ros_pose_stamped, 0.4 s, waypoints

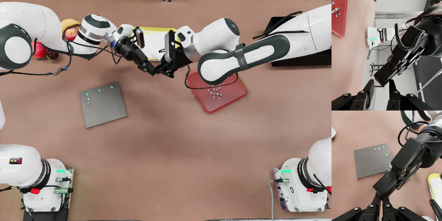R 398 61 205, -1 71 -70, 100 1 -1, 8. L 399 82 202, -70 -72 0, 1 -1 100, 29. Camera -93 15 1045, 35 1 -94, 0 -100 -1
right_pose: {position: {x: 0.3980, y: 0.0611, z: 0.2046}, orientation: {x: -0.649, y: -0.656, z: -0.268, w: 0.276}}
right_gripper: {position: 0.0077}
left_pose: {position: {x: 0.3990, y: 0.0824, z: 0.2017}, orientation: {x: 0.658, y: -0.263, z: -0.269, w: 0.652}}
left_gripper: {position: 0.0292}

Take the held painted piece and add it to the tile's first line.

right_pose: {position: {x: 0.3982, y: 0.0615, z: 0.2046}, orientation: {x: -0.649, y: -0.656, z: -0.267, w: 0.276}}
right_gripper: {position: 0.0002}
left_pose: {position: {x: 0.3986, y: 0.0844, z: 0.2038}, orientation: {x: 0.656, y: -0.264, z: -0.264, w: 0.655}}
left_gripper: {position: 0.0294}
